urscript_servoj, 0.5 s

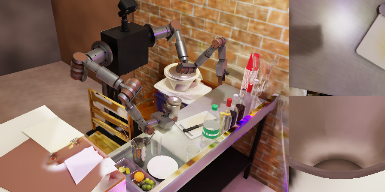R joints -18 93 -62 -57 92 -51 9, 518 26 31, 6 97 -22, 100 -6 1, 67. L joints -141 -105 78 -101 21 135 -14, 655 379 235, 22 -9 -97, 29 -94 15, 72. Torso joints 581. Base. Camera 1511 -1209 1283, -59 57 -56, 70 72 0
servoj([-0.3203, 1.6259, -1.0896, -0.9987, 1.6028, -0.8857, 0.1636]) # right
rq_move(18) # right
servoj([-2.4594, -1.8277, 1.3553, -1.7712, 0.3749, 2.3548, -0.2484]) # left
rq_move(0) # left
set_torso([0.581])
set_base([0.000, 0.000, 0.0000])

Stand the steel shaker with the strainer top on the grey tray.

servoj([-0.2403, 1.6057, -1.0748, -1.1048, 1.6349, -0.8557, 0.1382]) # right
rq_move(163) # right
set_base([0.000, 0.000, -0.0002])
